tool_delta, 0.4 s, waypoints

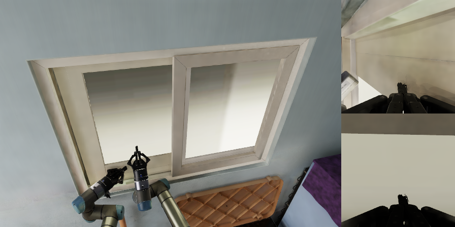R -186 879 896, -18 -68 71, -97 0 -24, 1. L -266 1024 878, 62 0 79, -79 0 62, 0. Camera 1750, 0 58 81, 100 0 0

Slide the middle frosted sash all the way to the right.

R503503499500501500499 L500503498500500500500
